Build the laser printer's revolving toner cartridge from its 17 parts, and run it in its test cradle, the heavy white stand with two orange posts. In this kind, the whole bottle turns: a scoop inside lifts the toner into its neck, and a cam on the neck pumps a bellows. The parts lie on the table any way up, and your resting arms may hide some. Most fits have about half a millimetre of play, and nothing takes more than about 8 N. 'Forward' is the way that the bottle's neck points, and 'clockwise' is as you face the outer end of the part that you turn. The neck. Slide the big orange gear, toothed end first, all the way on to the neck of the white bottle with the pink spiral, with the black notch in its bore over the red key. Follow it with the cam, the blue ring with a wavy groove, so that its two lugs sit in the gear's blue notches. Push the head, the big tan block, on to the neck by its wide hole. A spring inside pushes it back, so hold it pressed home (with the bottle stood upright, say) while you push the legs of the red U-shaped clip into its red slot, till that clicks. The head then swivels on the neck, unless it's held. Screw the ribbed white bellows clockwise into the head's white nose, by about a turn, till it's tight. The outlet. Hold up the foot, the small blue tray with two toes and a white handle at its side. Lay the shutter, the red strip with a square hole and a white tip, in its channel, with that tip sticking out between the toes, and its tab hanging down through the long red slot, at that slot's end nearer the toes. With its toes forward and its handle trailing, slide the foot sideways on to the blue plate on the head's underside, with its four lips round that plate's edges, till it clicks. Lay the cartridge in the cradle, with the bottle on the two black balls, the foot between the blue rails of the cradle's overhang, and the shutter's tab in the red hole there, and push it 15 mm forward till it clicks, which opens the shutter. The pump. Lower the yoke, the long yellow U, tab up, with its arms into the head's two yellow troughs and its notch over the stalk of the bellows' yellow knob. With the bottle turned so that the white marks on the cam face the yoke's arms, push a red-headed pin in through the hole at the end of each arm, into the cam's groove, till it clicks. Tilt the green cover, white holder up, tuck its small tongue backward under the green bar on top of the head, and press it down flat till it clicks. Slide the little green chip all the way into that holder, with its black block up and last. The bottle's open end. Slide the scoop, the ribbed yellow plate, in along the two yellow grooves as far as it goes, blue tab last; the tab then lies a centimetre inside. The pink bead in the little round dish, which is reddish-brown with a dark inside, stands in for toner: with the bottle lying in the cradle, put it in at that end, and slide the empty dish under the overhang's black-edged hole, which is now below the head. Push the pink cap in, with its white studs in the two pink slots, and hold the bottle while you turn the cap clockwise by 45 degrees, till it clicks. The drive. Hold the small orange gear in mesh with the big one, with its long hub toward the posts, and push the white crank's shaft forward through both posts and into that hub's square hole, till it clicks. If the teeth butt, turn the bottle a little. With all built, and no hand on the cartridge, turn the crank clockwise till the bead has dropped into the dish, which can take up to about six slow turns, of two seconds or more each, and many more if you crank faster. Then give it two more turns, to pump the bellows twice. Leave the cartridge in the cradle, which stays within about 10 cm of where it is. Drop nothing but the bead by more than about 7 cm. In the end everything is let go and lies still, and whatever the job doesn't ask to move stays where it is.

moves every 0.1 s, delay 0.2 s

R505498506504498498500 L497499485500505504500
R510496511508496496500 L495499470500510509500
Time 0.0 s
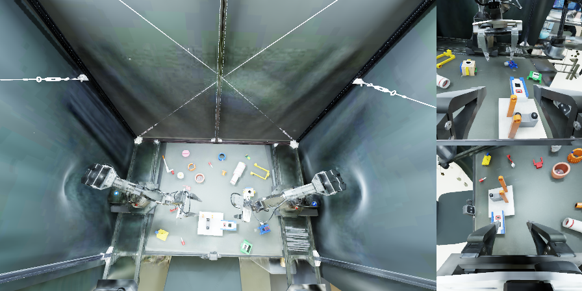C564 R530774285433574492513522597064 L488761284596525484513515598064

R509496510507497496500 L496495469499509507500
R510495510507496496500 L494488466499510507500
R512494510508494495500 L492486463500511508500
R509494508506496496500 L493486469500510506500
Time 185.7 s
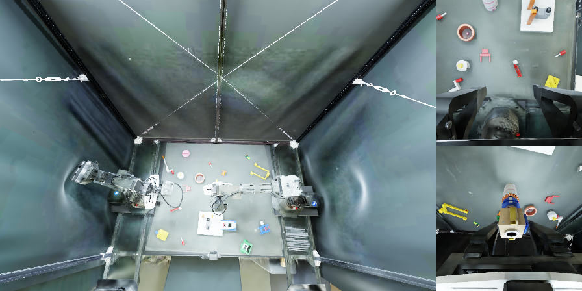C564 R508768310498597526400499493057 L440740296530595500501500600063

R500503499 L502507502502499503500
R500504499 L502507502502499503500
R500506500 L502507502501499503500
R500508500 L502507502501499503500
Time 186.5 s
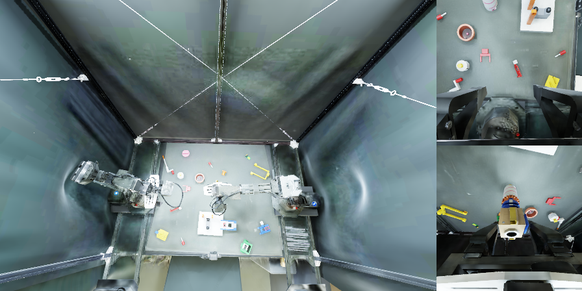C564 R507771310498597525400499494057 L440740296530595500501500600063

R500506500 L502507502501499503500
R500507500 L502507501501499503500
R500506499 L502507502502499503500
R500504500 L502507502502499503500
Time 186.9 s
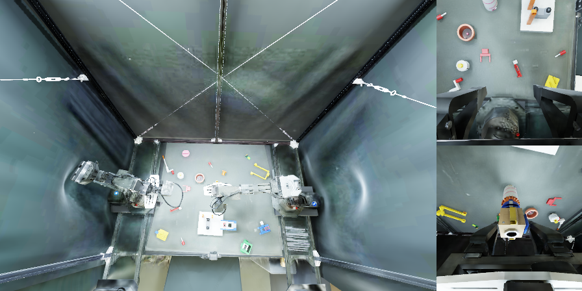C564 R507773310498597526400499494057 L440740296530595500501500600063

R500503500 L502507502501499503500
R500503500 L502507502501499503500
R500503499 L502507501501499503500
R500503499 L502507502502499503500
R500503499 L502507502502499503500
R500503499 L502507502501499503500
R500503499 L502507502501499503500
R500503500 L502507502501499503500
R500500500 L502507502502499503500
L502507502502499503500
L502507502501499503500
L502507502501499503500
R499500500500500500514 L502507501501499503500
R499500500500500500507 L502507502502499503500
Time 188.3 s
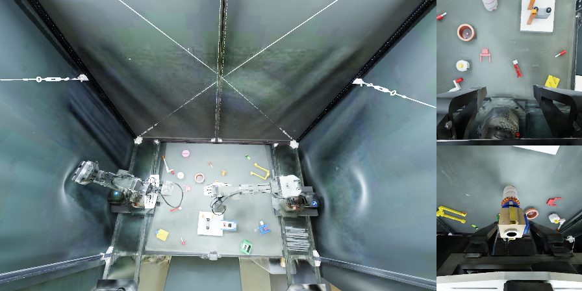C564 R507773311498597526400499494057 L440740296530595500501500600063

R499500500500500500505 L502507502502499503500
R499497500 L502507502501499503500
R499496500 L502507502501499503500
R499497500 L502507501501499503500
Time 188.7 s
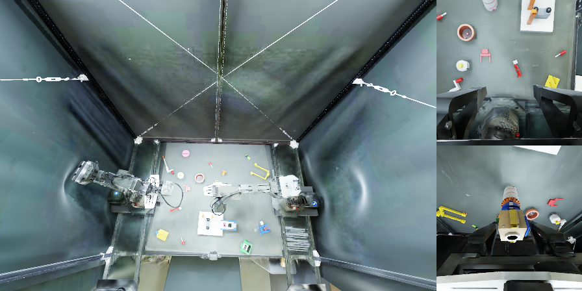C564 R507774311498597526400500494062 L440740296530595500501500600063

R499498500 L502507502502499503500
R499498500 L502507502502499503500
R499498500 L502507502501499503500
R499498500 L502507502501499503500
R500498500 L502507501501499503500
R500498500 L502507502502499503500
R500498500 L502507502502499503500
R500498500 L502507502501499503500
R500498500 L502507502501499503500
R500498500 L502507501501499503500
R500498500 L502507502502499503500
R500498500 L502507502502499503500
R500498500 L502507502501499503500
L502507502501499503500
L502507501501499503500
L502507502502499503500
L502507502502499503500
L502507502501499503500
L502507502501499503500
L502507501501499503500
L502507502502499503500
L502507502502499503500
L502507502501499503500
L502507502501499503500
L502507501501499503500
R500487497 L499510507502499504500
R500473493 L496512512503499506500
R500463491 L501518515503499507500
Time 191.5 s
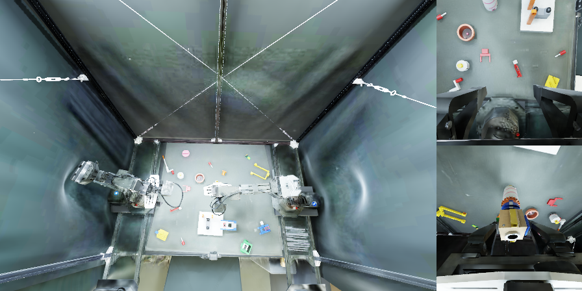C564 R507773311498597526400500494062 L440740296530595500501500600063

R501461487 L506523515503499508500
R502460488499498504500 L510526514503499507500
R503458491499498507500 L511526513503499507500
R502468494499499506500 L508521509502499506500
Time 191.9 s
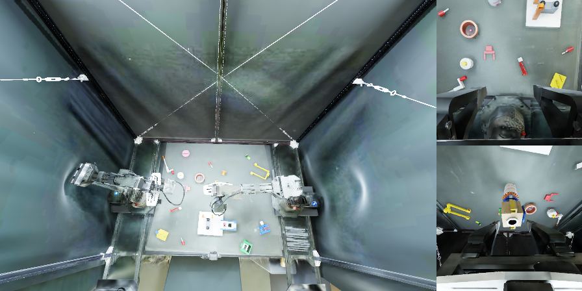C564 R508762309498597526400499496062 L441743300527596502501497600063

R503467496498499507500 L507521509501499506500
R505465497498499509500 L508522510501499506500
R505465498498499509500 L508521510501498506500
R505464501495500510500 L507522510501499506500
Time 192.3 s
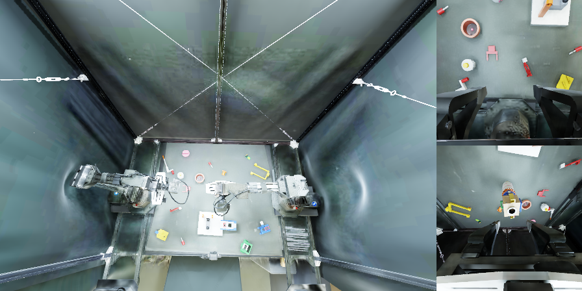C564 R509749308490596524401490496062 L444748303523597503502496600063

R504463504492501511500 L507523510501499506500
R503468505493502510500 L506521510501499505500
R495477508489503509500 L506523510501499505500
R487485509484503508500 L507526512501499506500
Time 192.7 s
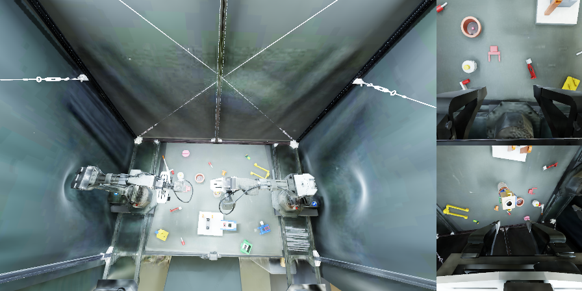C564 R511736308478596518403478498062 L447753305520598504502495600063

R478499513480503506500 L507529513501499506500
R471513516479504503500 L507529514500498506500
R468526516479504501500 L505528513500499506500
R469530515480503501500 L504526512500499506500
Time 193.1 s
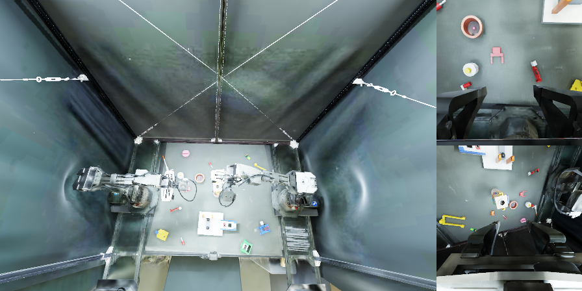C564 R507730311469595501405469507062 L450760308517598505502495600063

R475526511484502500500 L502522509500499505500
R477526512485502500500 L502522509500499505500
R476529512484503500500 L502523509500499505500
R478528512485503500500 L501522509500499505500
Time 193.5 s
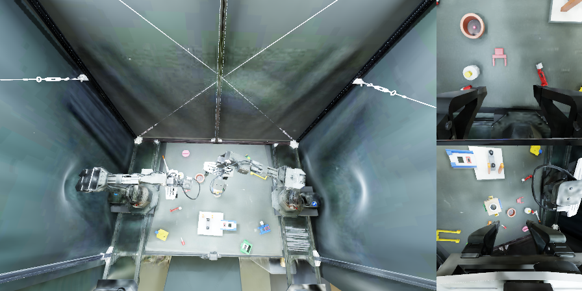C564 R498737317467593483406470518062 L452766311514599505502495600063

R479529516486504501500 L501522509500499505500
R479531517485504501500 L500524509499499505500
R481529515486504501500 L500522509499498504500
R482530516485504501500 L499523509499498504500
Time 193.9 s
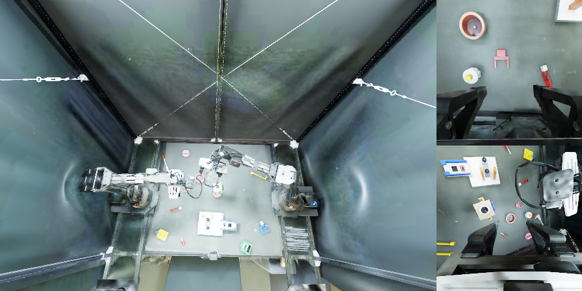C564 R491746322466589468407474526062 L454771313512599504502495600063

R482531516484504502500 L499524509500499505500
R484529515486504502500 L499523508500499505500
R485529518486506502500 L499523508500499505500
R485531518485506502500 L499524508499499504500
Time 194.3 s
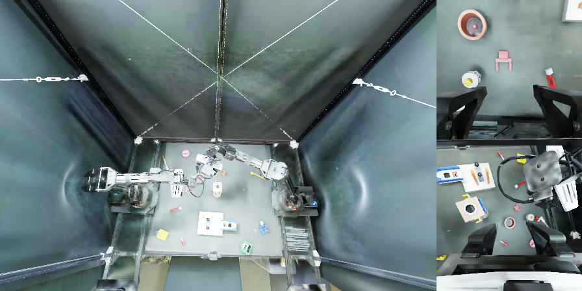C564 R485756328463582456409478535062 L456777316510599504501496600063

R487529516486506502500 L498522508499499504500
R488530517486507503500 L498523508499499504500
R487531517485508504500 L498525507499499504500
R490529514486507503500 L497523506500499504500
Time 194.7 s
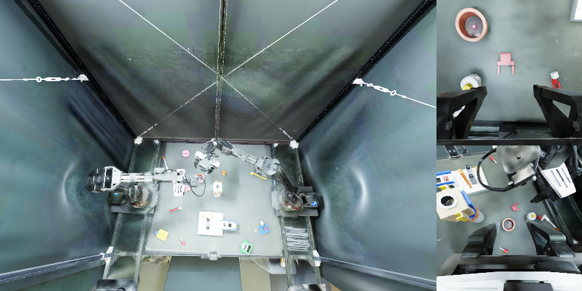C564 R481765335458573446412483545062 L457782317508600503501497600063

R491531514485508502500 L497523506500499504500
R491535513484509503500 L498525506499499504500
R493531511487508502500 L497522505499499504500
R495531508487509501500 L497523505499499504500
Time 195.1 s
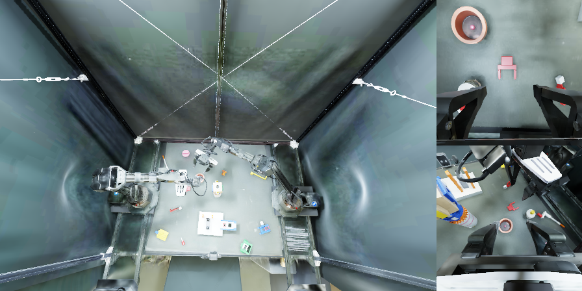C564 R477775340450562439417488555062 L459788319507600503501497600063

R494531503487509501500 L498522503500499503500
R495532501487509501500 L497522503500499504500
R497524493490507500500 L497519502500499504500
R499516489493505500500 L496517501499499503500
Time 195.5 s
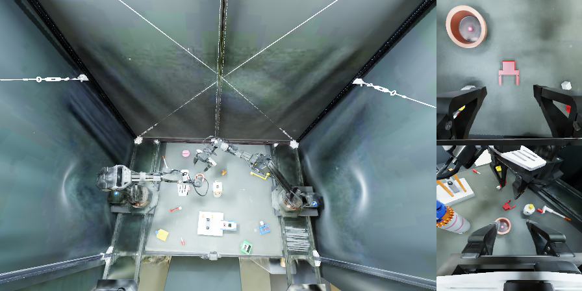C564 R474784344443552437424494565062 L460793320506600502501497600063

R499511486495503499500 L496514501
R498506486497502500500 L495513501
R497502484497501500500 L494512501500499503500
R497500484 L494511501500499503500
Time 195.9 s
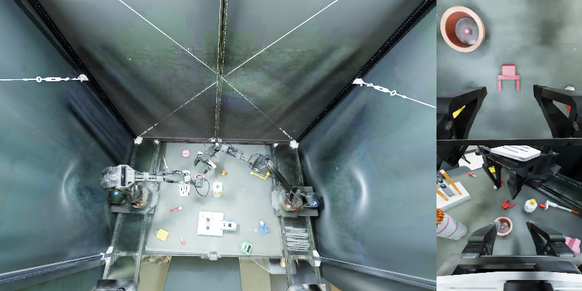C564 R474791344438548438429499570062 L462797320506600502501498600063

R497498484498501501500 L494511501500499503500
R498497486 L494511500500499503500
R498497487498501501500 L494510500500499503500
R498495489 L493509500500499503500
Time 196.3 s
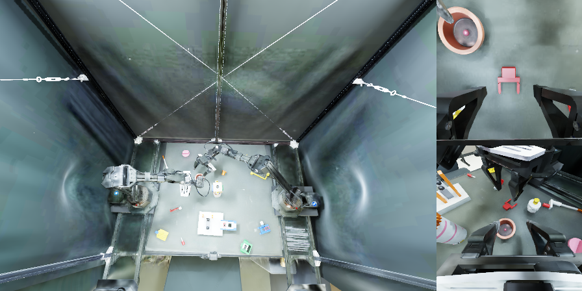C564 R473793341438547438430501571062 L462798320506600502501498600063

R498495491 L493508501500499503500
R498494493 L492507501500499503500
R499494493 L492507500500499503500
R499494493 L492507500500499503500
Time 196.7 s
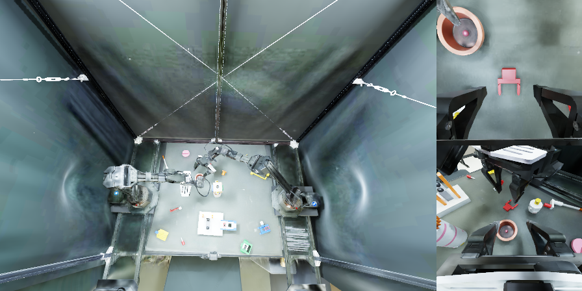C564 R473794339437547438431503572062 L462799320506600502501498600063

R499493493 L492507500500499503500
R499493493 L493507500
R498494494 L493507500
R499494494 L493506500
R498494494 L493506500
R498494494 L493506500
R498494494 L493506500
R498494494 L493506500
R498494494 L494505500
R498494494 L496503501
R499495495 L497502501
R500496496
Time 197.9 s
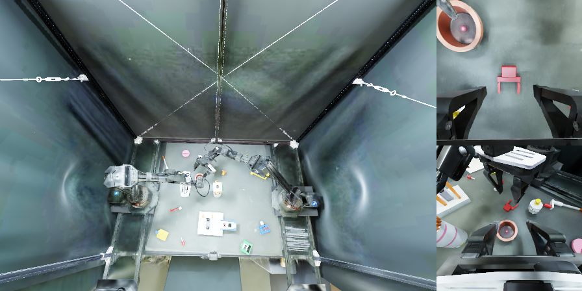C564 R473793339437546438431502572062 L461801320504600502500498600063

R500498498
hold
hold
hold
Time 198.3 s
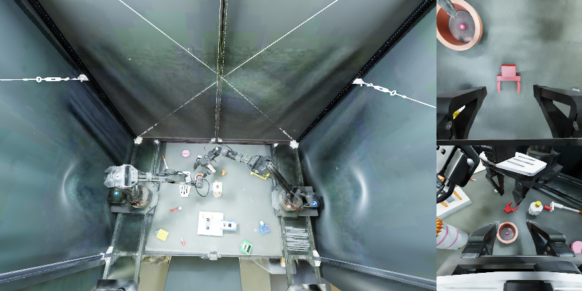C564 R473792338437546438431502572062 L460801320503600502500498600063

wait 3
L500507500499500501500
L500513500
L501515501499501501500
L500513501
L500511501
L500509501
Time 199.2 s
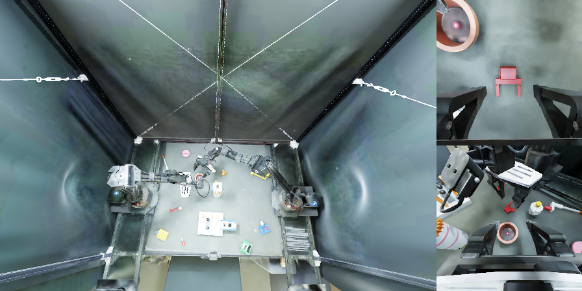C564 R473792338437546438431502572062 L460805320502600502501498600063

L500509501
L501508501
L499509500
L500506501
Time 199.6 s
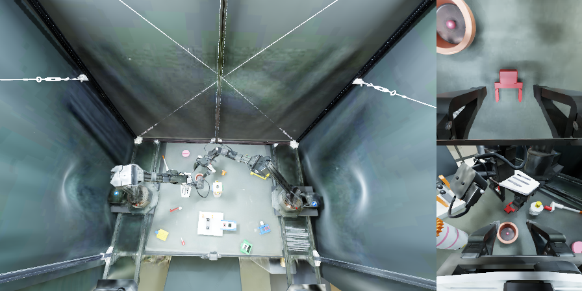C564 R473792338437546438431502572062 L461809320501600501501499600063

L500503501
hold
hold
hold
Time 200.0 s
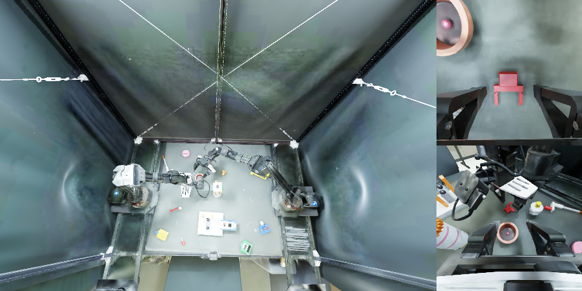C564 R473792338437546438431502572062 L461810320501600501501499600063

hold
L500501500
L500502500
L500503500
L499504500
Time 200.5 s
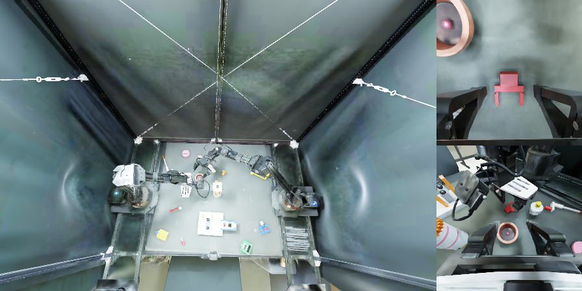C564 R473792338437546438431502572062 L461811320502600501501499600063

L499504500
L499504499
L500504500
L499504500
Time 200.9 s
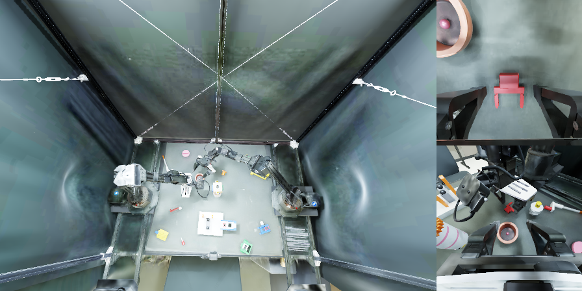C564 R473792338437546438431502572062 L461812320502600501501499600063

L499504500
L500504500
L500500500
hold
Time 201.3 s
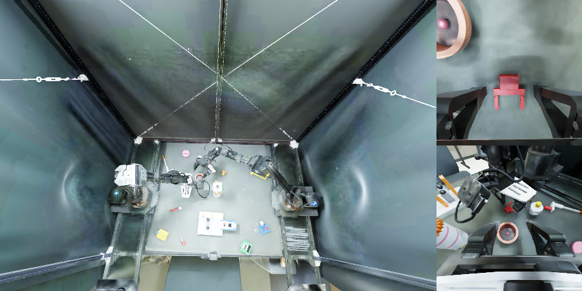C564 R473792338437546438431502572062 L461813320502600501501499600063

L499499500
L499499500
L499498500
L499498500
L500498500500500500468
L501498500500500499468
L501498500500500499481
L500498500500500500490
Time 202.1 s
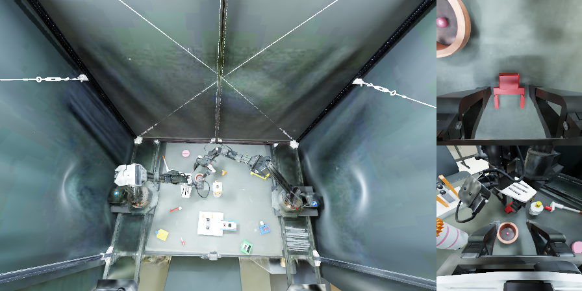C564 R473792338437546438431502572062 L460813320501600501501499600046

L500498500500500500490
L500498500500500500490
L501498501
L501498501
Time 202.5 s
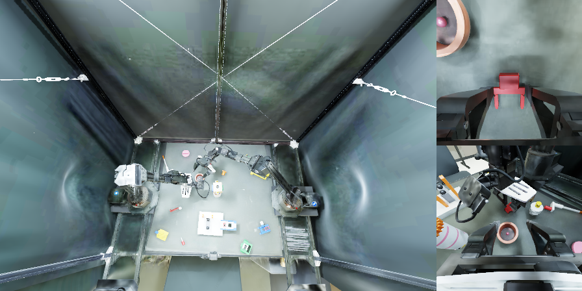C564 R473792338437546438431502572062 L460813320501600501501499600042

L502498500
L502498500
L502498500
L502498500
L502498500
L502498500
L502498500
L502498500
L502498500
L502498500
L502498500
L502498500
L502498500
L502498500
L502498500
L502498500
L502499500
L502499500
L502499500
L502499500
L502499500
L502499500
hold
R504485500501497501500 L501494500
R508471499503494502500 L501488500
R508465501503495502500 L501487500
R510462503504495502500 L500487500
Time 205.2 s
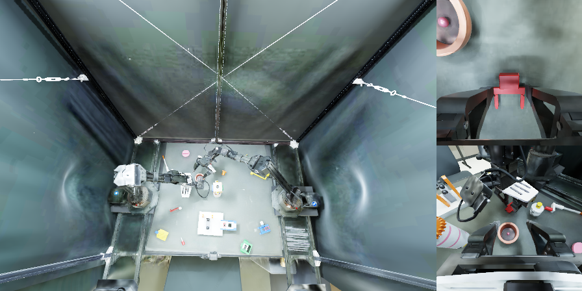C564 R474790337438546436429501570062 L460811320501600501501499600042

R512462504504495501500 L501486500
R511464505504495501500 L501487500
R513464505505495502500 L502486500
R515462504506495502500 L502485499500500499490
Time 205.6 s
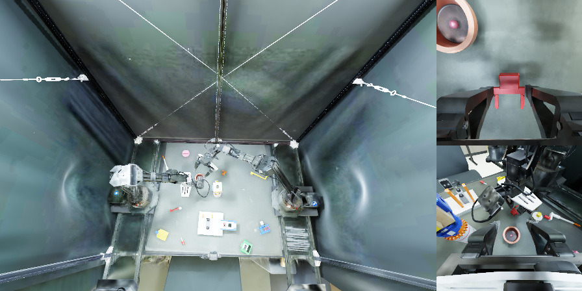C564 R478778335443548433423497564062 L460806320501600501501499600042

R514465504506496501500 L503486499
R516466502506496500500 L505484498
R518466501507495500500 L507482496499501499490
R517468501507496500500 L507483496
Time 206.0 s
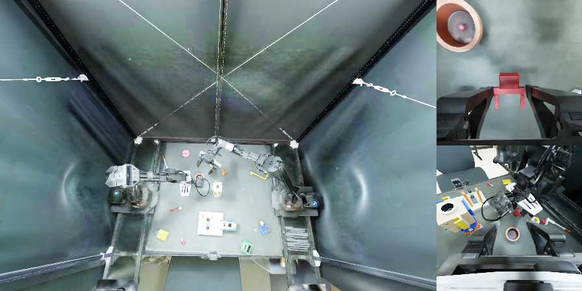C564 R483766334447551432419492558062 L461801320502600501501499600042

R519470500508496499500 L509484494498501498490
R522470499509496498500 L510484492497501497490
R521473499508496498500 L510486492497501497490
R523476497508496498496 L511486491497501496490
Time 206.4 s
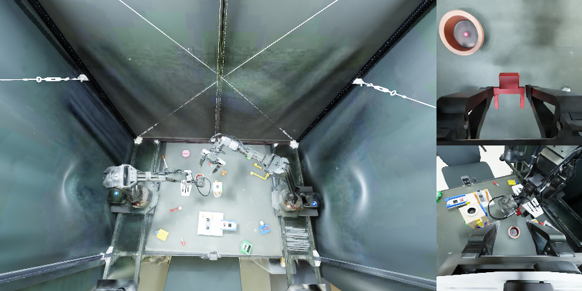C564 R489755332451557434415487551062 L463795319504600499501501600042

R525477496509497497500 L513486490497501496490
R523479495509497497500 L512487490497502496490
R525480494510497497500 L513487489497502496490
R527481490512496496500 L513486488497502496490
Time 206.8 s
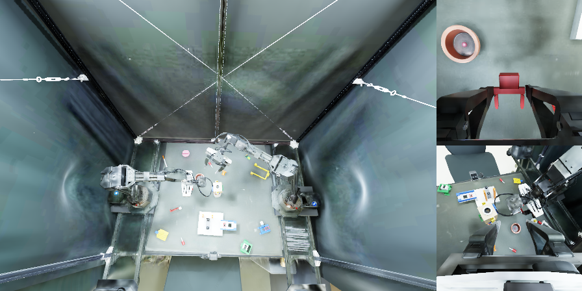C564 R498745331455565439412482545059 L467791316509600496501504600042

R524484490511497497500 L512488489497502496490
R525486488512497496500 L513488488496502496490
R528487488514497496500 L514486487496502495490
R525491490512497496500 L512488489497502496490
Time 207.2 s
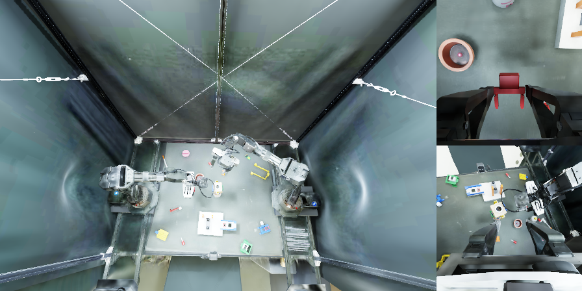C564 R507737327459574447410478538059 L471786313513599492502508600042

R526493490514497496495 L513486486496503495490
R530495490518497496495 L515485485495503494490
R521498492513498497500 L512489488496502495490
R519501493513498497500 L513488487496502495490
